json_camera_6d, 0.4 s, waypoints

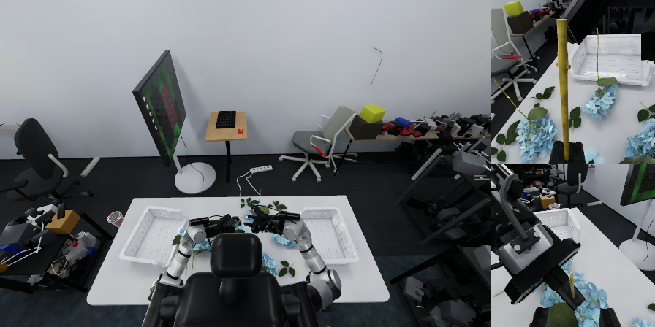R 15 302 1036, -85 1 52, 39 -66 65, 39. L -40 340 1104, 85 -2 53, 34 79 -51, 1. Camera 1366, -1 -70 -71
{"right": {"position": [0.015, 0.302, 1.036], "rotation": [-0.351, -0.755, -0.554, 0.391, -0.656, 0.646], "gripper": 0.039}, "left": {"position": [-0.040, 0.340, 1.104], "rotation": [0.408, -0.616, -0.674, 0.342, 0.788, -0.513], "gripper": 0.001}}

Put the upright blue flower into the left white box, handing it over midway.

{"right": {"position": [0.071, 0.303, 1.020], "rotation": [-0.360, -0.750, -0.555, 0.399, -0.661, 0.635], "gripper": 0.040}, "left": {"position": [-0.040, 0.340, 1.103], "rotation": [0.407, -0.616, -0.674, 0.343, 0.787, -0.513], "gripper": 0.000}}
